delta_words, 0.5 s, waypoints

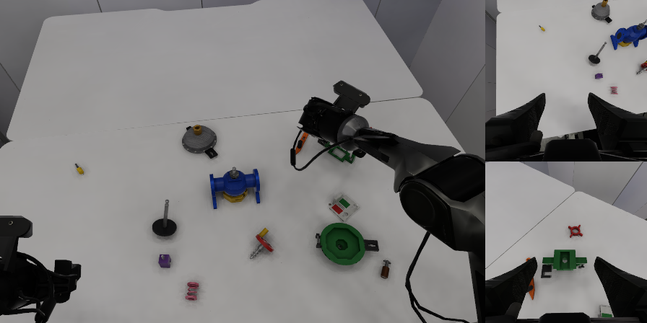R 241 593 535, 49 71 50, 72 0 -70, 98. L -295 514 177, 1 87 50, 100 0 -1, 72. Camera 688, 0 80 60, 100 0 0

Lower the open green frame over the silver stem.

R right 4 down 27 away 7 tipaway 0 open 1 L right 0 tipaway 0 open 1
